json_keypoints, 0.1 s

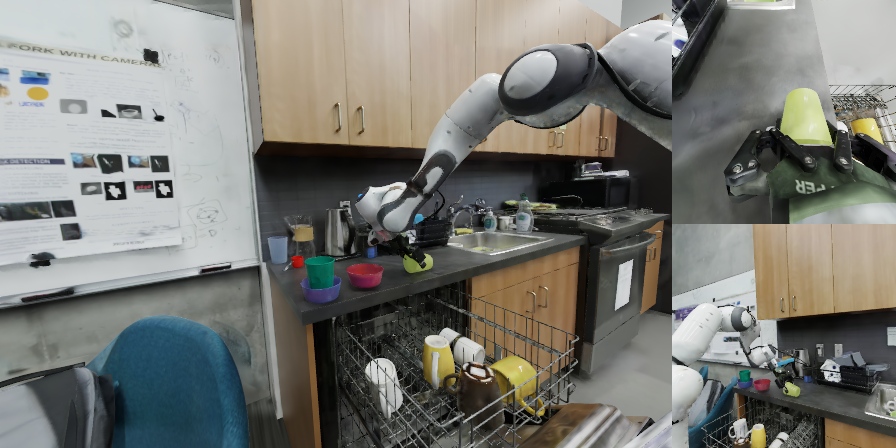R 658 18 31, 0 -63 -77, -100 0 0, 73. Camera -17 604 292, 92 -37 -11, -38 -92 -6
{"arm": {"points": [657.8, 94.3, 124.0, 704.5, 18.3, 31.2, 611.2, 18.2, 31.2]}}

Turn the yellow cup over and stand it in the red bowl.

{"arm": {"points": [658.5, 92.0, 155.2, 685.3, 21.6, 58.1, 632.2, 21.6, 58.0]}}
